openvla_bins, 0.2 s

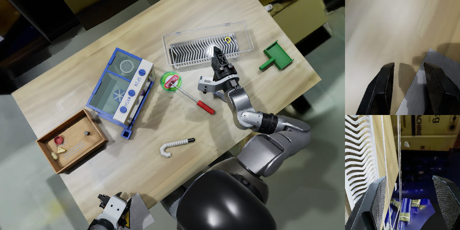R 130 -185 764, -34 -88 34, -4 -35 -94, 50. L -148 258 774, 30 -41 86, 87 48 -8, 31. Camera 835, 0 -16 -99

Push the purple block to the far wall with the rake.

129 131 127 128 128 128 154 128 128 128 128 128 128 100
